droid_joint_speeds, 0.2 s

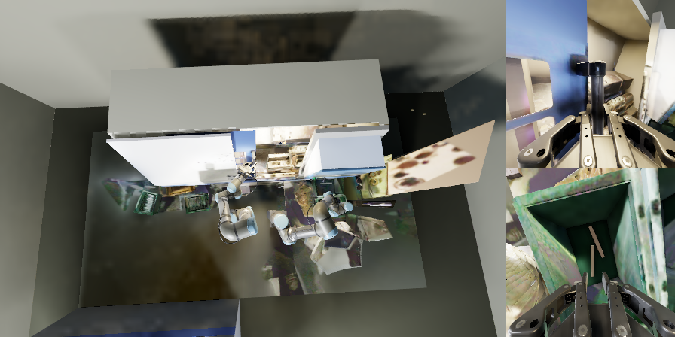R joints -154 -127 -108 -35 89 -147, 129 -803 161, 0 0 -100, 99 -12 0, 34. L joints -71 -81 -145 17 37 11, 487 22 553, 76 -59 -27, -55 -80 22, 28. Camera 162 34 2226, 16 0 -99, 2 -100 0

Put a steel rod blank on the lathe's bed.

[0.00, -0.36, 0.01, 0.35, 0.00, 0.00, 0.61, 0.00, 0.00, 0.00, 0.00, 0.00, 0.00, 0.69]
